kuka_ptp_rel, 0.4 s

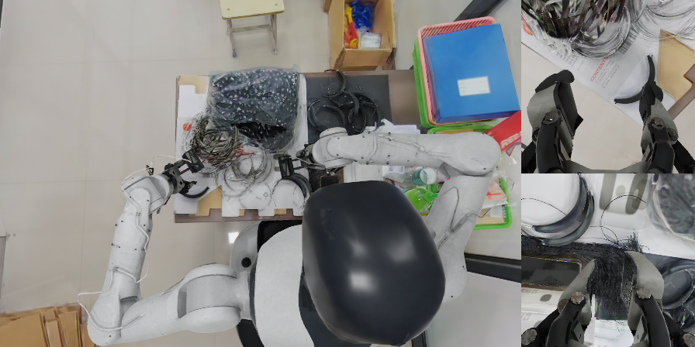R joints 12 -55 -22 -112 -17 -15 58, 348 -52 142, 8 24 -97, 99 10 11, 23. L joints 108 -29 -108 -119 40 -46 -56, 343 348 164, 35 -31 -88, -87 -45 -19, 60. Camera 141 121 1227, 16 -2 -99, -11 -99 0

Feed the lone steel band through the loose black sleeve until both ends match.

R: PTP_REL {A1 -2.89, A2 -4.51, A3 0.71, A4 0.62, A5 -3.64, A6 -6.56, A7 -2.70}
R: GRIP(22.3)
L: PTP_REL {A1 -2.39, A2 8.29, A3 8.54, A4 1.11, A5 1.38, A6 0.57, A7 2.64}
L: GRIP(60.1)
